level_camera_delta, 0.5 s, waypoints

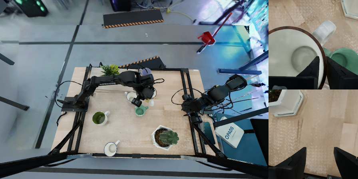R 338 744 164, -32 93 -17, -12 14 98, 36. L 86 709 253, 45 87 -20, -53 9 -84, 7. Camera 932, 0 91 41, 100 0 0

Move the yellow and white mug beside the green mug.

R501501501501501500501 L515570515500501506493
